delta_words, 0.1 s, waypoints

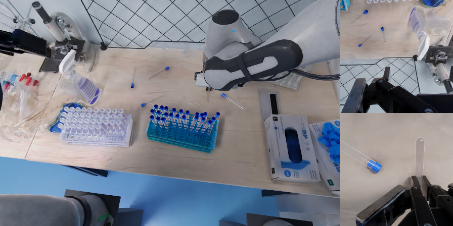R 125 700 449, 0 100 0, -99 0 12, 10. L -333 322 314, 6 88 47, -99 0 12, 88. Camera 718, -5 90 43, 100 6 0

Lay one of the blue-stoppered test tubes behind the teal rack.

R left 1 down 4 near 1 tipaway 0 close 8
